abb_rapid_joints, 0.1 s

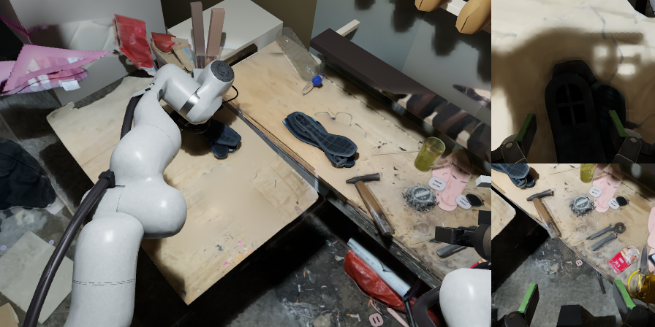R joints -4 -62 -6 -161 -4 125 -5, 346 -364 380, 44 -2 -90, 0 -100 2, 86. L joints 4 66 -17 -56 48 119 -87, 810 319 31, 15 41 -90, 88 -46 -6, 80. Camera -4 43 1206, 49 5 -87, 10 -99 0
T_ROB_R: MoveAbsJ [-4.1,-61.8,-6.2,-160.6,-3.5,125.2,-5.3], vmax, fine, tool0;
T_ROB_R: g_MoveTo 85.6;
T_ROB_L: MoveAbsJ [4.2,65.8,-17.5,-55.9,47.9,119.2,-86.6], vmax, fine, tool0;
T_ROB_L: g_MoveTo 80.2;

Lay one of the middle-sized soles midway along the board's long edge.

T_ROB_L: MoveAbsJ [4.5,65.9,-17.4,-56.1,48.1,120.5,-86.8], vmax, fine, tool0;
T_ROB_L: g_MoveTo 80.7;
